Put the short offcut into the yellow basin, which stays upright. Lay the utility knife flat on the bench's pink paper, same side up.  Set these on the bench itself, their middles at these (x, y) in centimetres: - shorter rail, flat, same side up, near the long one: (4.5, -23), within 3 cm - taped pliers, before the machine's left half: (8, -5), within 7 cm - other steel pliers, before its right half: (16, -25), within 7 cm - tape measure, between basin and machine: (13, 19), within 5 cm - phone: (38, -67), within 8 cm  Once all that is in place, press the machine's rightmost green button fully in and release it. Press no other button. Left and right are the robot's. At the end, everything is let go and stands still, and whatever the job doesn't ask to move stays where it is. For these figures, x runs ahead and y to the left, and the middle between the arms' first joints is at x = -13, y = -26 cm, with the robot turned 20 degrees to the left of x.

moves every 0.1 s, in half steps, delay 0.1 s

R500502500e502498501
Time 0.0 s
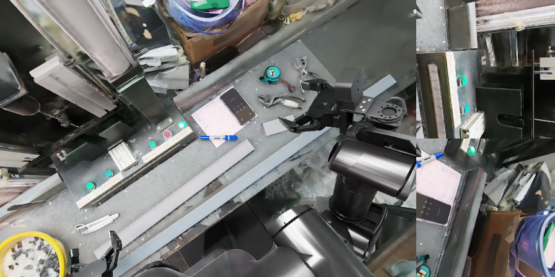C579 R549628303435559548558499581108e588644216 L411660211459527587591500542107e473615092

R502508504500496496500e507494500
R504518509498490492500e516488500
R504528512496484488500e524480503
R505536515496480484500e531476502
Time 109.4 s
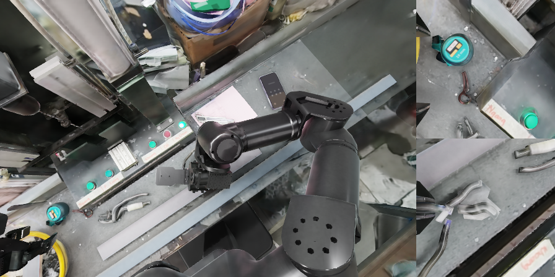C579 R483677251470595502503499600011e569620280 L375662210505597525598500479078e380584124

R500500496
R500500496
R500500496
hold
hold
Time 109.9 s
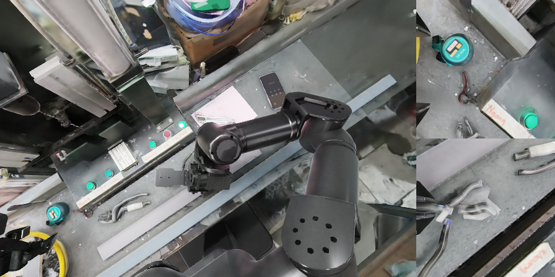C579 R483677251470595501502499600011e568621280 L375662210505597525598500479078e380584124

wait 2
R493508508
R489516514
R489520519
R489520519
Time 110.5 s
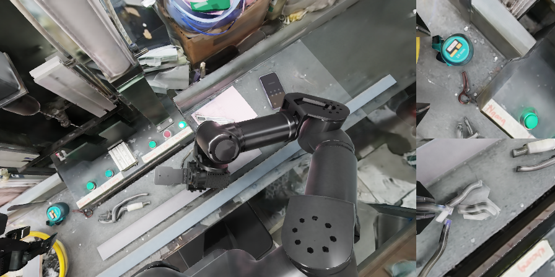C579 R482680253469595501502499600011e568621279 L375662210505597525598500479078e380584124

R493512512
R498518503e501490505
R500526500e505492503
R503530502
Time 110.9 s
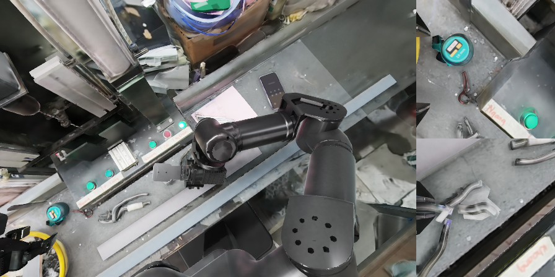C579 R480684254469595501502499600011e567622279 L375662210505597525598500479078e380584124

R503520502
R503514499
R502508501
R502506501498500499515
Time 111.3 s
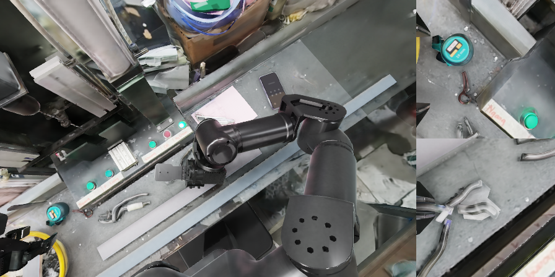C579 R480686254469595502502499600011e567622279 L375662210505597525598500479078e380584124

R501504498498500499515
R502502501500500500512
Re501492505
hold
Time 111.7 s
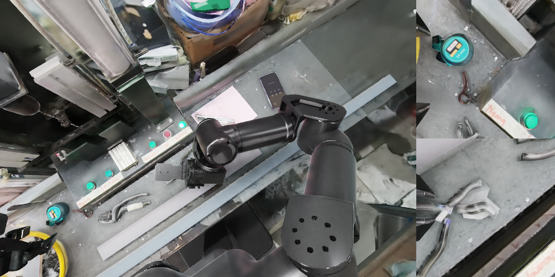C579 R480687254469595501502500600024e568622279 L375662210505597525598500479078e380584124

hold
hold
R502484501
R502468501
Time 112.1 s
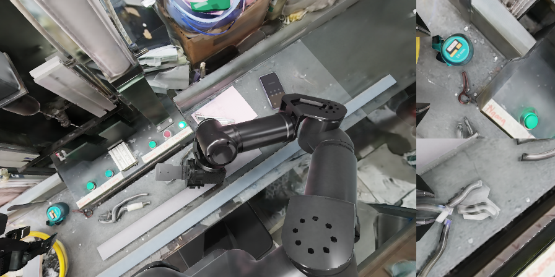C579 R481686254470595500502500600024e568620280 L375662210505597525598500479078e380584124

R501442514501502505500
R501426529501504510500
R507426558503510518476
R510436576503512525476
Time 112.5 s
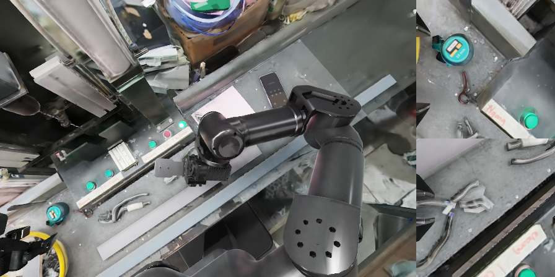C579 R481672261460592502506501600007e576611280 L375662210505597525598500479078e380584124

R517450577504512524486
R517458566504512521500
R510478534502508513500
R507496509
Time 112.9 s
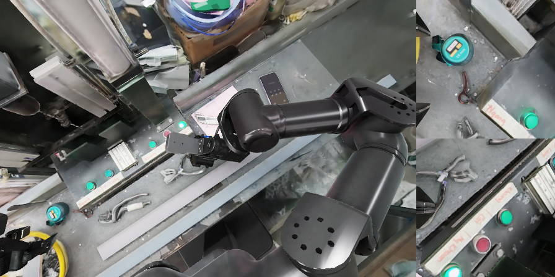C579 R484665272450586507513499599000e587603277 L375662210505597525598500479078e380584124

R501502494
hold
hold
hold
hold
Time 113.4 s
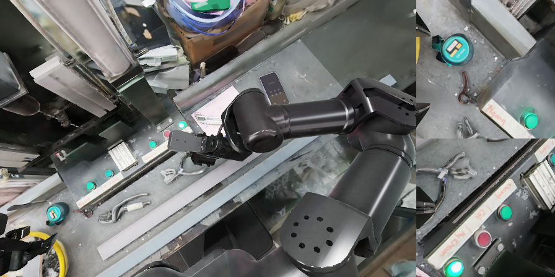C579 R484665272450586506513500599000e588602276 L375662210505597525598500479078e380584124

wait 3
R493498503502498501500e495508501
R478490513504494505500e486522503
R458482524506492510500e478540501
R448476541505494515500e474556496
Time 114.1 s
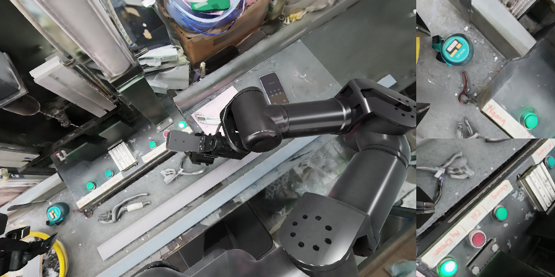C579 R480663274447584507509497600000e587606276 L375662210505597525598500479078e380584124

R451474555504498516500e475568487
R464474567502506515500e477574477
R484480574497514512500e481574470
R501490573494518510500e487566464
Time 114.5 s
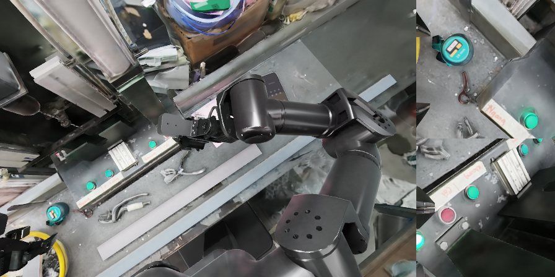C579 R473658289438578510512497599000e582619272 L375662210505597525598500479078e380584124

R512498561493518508500e493552465
R515502537495514504500e498534476
R507502516496508502500e500514488
R502502504
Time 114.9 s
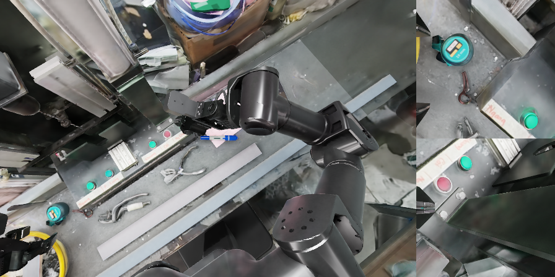C579 R475658295437577513520499598000e581626269 L375662210505597525598500479078e380584124

hold
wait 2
R500504500
R500506500
R500506500e515474509
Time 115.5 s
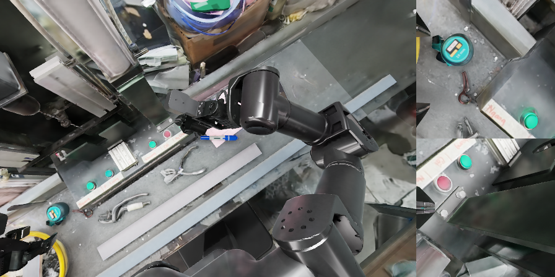C579 R474658295437576513520500598000e582625269 L375662210505597525598500479078e380584124

R501506498e519468511
R503508502
R502506501
R501504503
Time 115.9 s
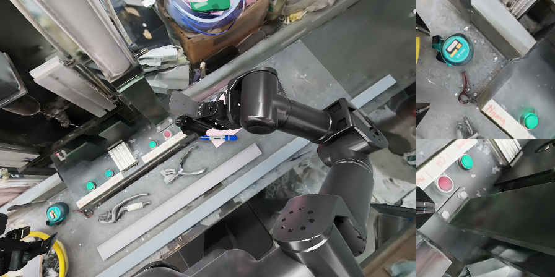C579 R474659295437576513520500598000e584621270 L375662210505597525598500479078e380584124

R502506501e509482505
R500508500e510480506
R502506501
R499504502
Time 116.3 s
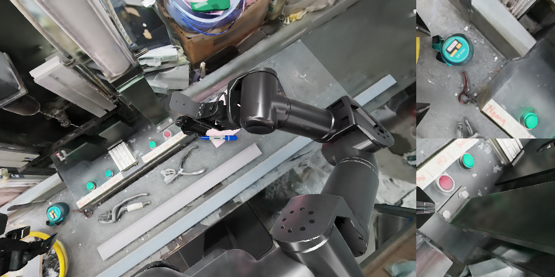C579 R475660295437577512520501598000e585620270 L375662210505597525598500479078e380584124

R499504502
R501504503
R502504501
R502506501
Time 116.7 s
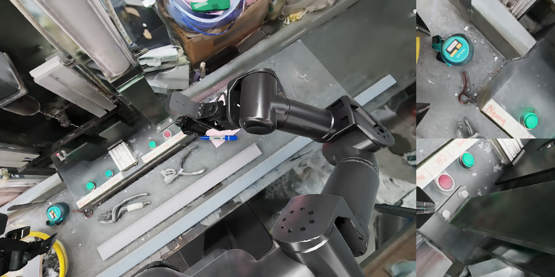C579 R474661295437576513520500598000e585620270 L375662210505597525598500479078e380584124

R500508500
R500508500
R501508498e503492502
R501506498e503492502
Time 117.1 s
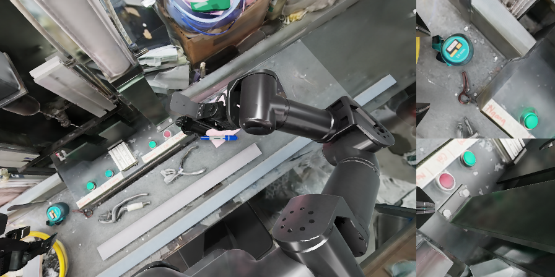C579 R474662295437577513520501598000e585619270 L375662210505597525598500479078e380584124

R503506499
R499504502
R501506503
R499506502
